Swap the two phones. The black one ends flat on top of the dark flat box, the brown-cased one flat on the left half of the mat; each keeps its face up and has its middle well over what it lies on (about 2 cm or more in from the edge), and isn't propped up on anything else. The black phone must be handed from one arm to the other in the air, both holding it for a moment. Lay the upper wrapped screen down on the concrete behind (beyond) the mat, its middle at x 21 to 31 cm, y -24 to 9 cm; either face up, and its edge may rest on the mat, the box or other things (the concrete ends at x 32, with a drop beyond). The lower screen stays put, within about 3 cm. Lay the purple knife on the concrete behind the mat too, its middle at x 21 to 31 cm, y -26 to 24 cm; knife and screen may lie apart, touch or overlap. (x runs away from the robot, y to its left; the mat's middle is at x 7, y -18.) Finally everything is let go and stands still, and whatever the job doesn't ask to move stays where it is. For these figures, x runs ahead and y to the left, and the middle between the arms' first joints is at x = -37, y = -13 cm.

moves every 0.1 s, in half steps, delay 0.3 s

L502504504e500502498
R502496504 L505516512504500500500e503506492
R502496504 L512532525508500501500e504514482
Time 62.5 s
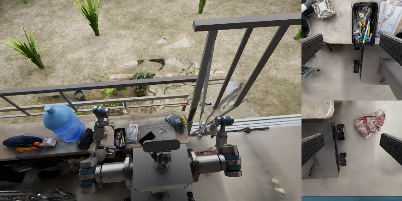C558 R609844360503600500600497506093e621809309 L399835377500600500599500511092e400798322

R502498504 L519548534510500501500e506518476
L527562540512500501500e507522468
L532572543514500499500e509524461
L540578546516502499500e510526455
L546582544518504500500e510526451
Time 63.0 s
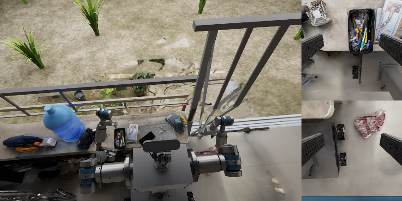C558 R609844360503600500600497506093e621809309 L403843384500600507600500509092e401801317

L553584539518506498500e513526447
L561582533518508498500e513524445
L568576528520508496500e513522443
L571570520519508494500e513520443
L571564510517508493500e511516447
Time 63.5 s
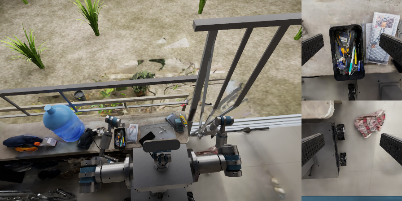C558 R609844360503600501600497506093e621809309 L419867397503597526600496504092e404809303

L570552504517508493500e510514451
L564542499515508493500e510510457
L552532496510508495500e509508467
L538522497508506497500e506504476
L520512498e503502486
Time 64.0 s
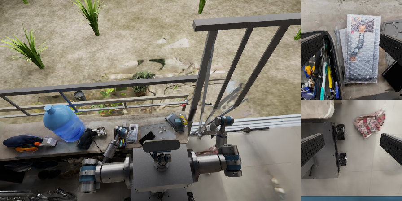C558 R609844360503600501600497506093e621809309 L438882399512591540599489496092e406813290

L504506500e500500496
L496502504
L494500503
L496500502
L496498504
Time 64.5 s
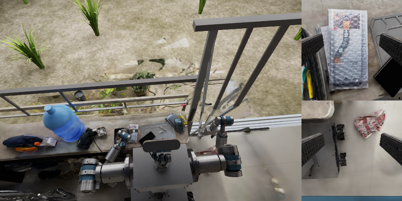C558 R609844360503600501600497506093e621809309 L446886398516588544599486491092e407814285

L494500503
L494500501
L496500502
L496500504
L494500503
L494500503
L496500502
L496500502
L494500503
R496504504500496500500e498500498 L494500503
R483514515502486502500e496502496 L494500501
R466526527503474506500e495504494 L496500502
R449538538505464508500e491506489 L496500504
R432550544507456513500e489506487 L494500503
R414560545509448515500e487508485 L494500503
R398566542511444517500e487508483 L496500504
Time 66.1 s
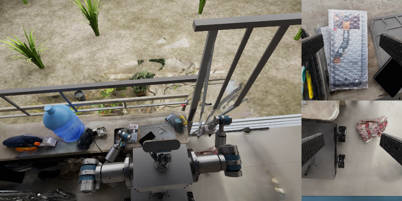C558 R604848365500600503598500520093e621809308 L446886398516588544599486491092e407814285

R385570536512444519500e485508483 L494498503
R375572528514446519500e485508483 L494498503
R372572519514448521500e485508483 L494500501
R373570511516452521500e483506483 L496500502
R379566504516458519500e486506481 L496500504
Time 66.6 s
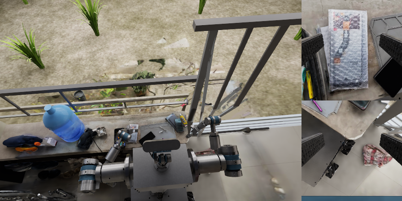C558 R578865376481598508574509566093e617811304 L446886398516588544599486491092e407814285

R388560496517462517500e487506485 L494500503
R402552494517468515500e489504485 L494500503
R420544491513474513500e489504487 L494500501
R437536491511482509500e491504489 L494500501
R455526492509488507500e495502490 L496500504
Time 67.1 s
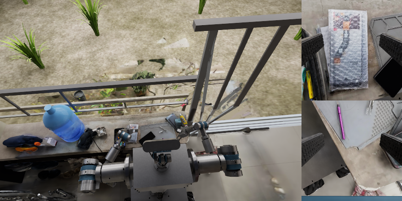C558 R543885378458590511535505594093e613813299 L446886398516588544599486491092e407814285

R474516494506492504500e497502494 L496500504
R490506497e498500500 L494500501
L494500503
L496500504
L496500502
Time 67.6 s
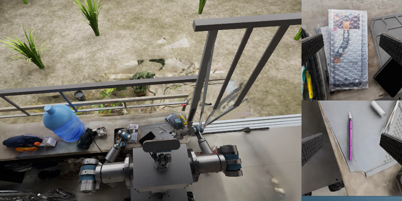C558 R533891377452587512524500597093e612813297 L446886398516588544599486491092e407814285

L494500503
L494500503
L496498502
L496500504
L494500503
